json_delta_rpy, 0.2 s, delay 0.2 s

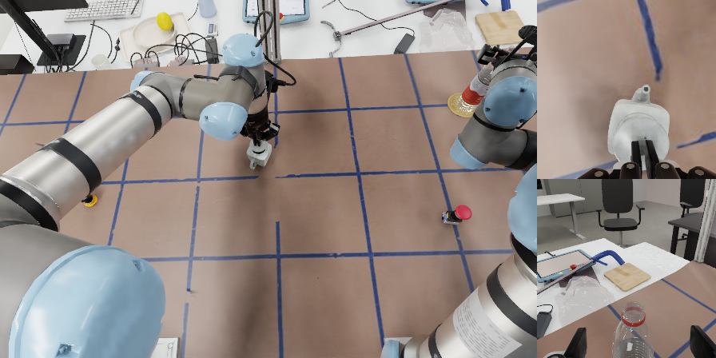R 732 -590 262, 75 -55 -37, -59 -81 -1, 87. L 614 47 110, 0 0 -100, -29 -96 0, 8. Camera 179 -16 810, 41 4 -91, -1 -100 -5

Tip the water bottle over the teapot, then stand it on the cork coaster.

{"left": {"position": {"x": -0.4, "y": -0.5, "z": -0.5}, "grip": 0.00}}
